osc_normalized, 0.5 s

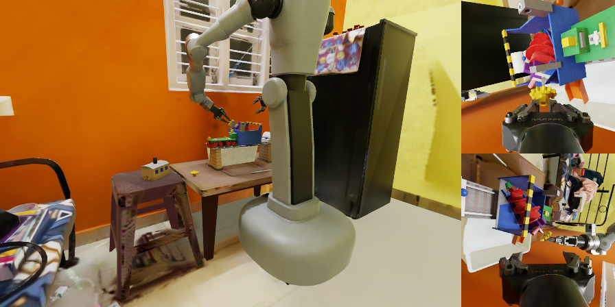R 473 -151 379, 4 85 -52, -13 52 84, 79. L 493 58 292, -4 -80 -60, 19 58 -79, 18. Camera -814 885 450, 81 -53 -25, -54 -84 1

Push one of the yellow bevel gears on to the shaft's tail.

[0.000, 0.000, 0.000, 0.000, 0.000, 0.000, -0.56, -0.024, -0.005, -0.025, 0.003, -0.003, -0.003, 1.00]
